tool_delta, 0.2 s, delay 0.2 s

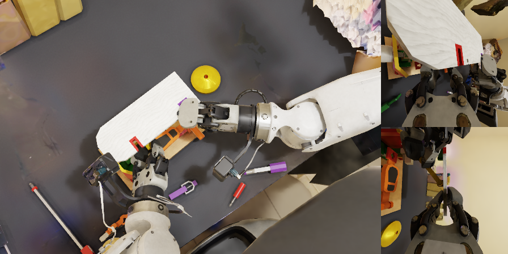R -19 794 244, -100 -1 7, 1 -100 -2, 9. L -82 848 190, -3 43 90, 61 -70 36, 19. Camera 1001, 0 96 27, 100 0 0

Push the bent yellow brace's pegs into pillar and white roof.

R499500500500500500497 L504500503499499500496
